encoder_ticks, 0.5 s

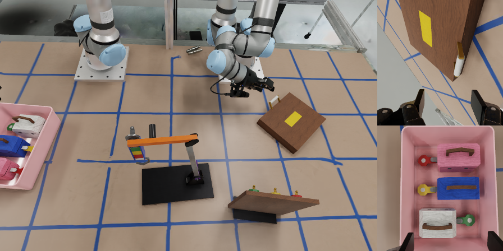R joints 41 -99 114 -116 -81 -43, 433 -607 254, 20 -2 -98, -9 -100 0, 88. L joints -99 -85 -147 -52 147 15, 276 420 140, -1 84 -54, -54 -46 -71, 61. Camera 866 12 838, -50 7 -86, 3 100 6
2512,926,3347,733,1129,1558,88,922,1079,377,1456,3716,2216,61

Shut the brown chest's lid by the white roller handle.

2512,926,3347,733,1129,1558,89,919,1086,382,1442,3715,2212,60
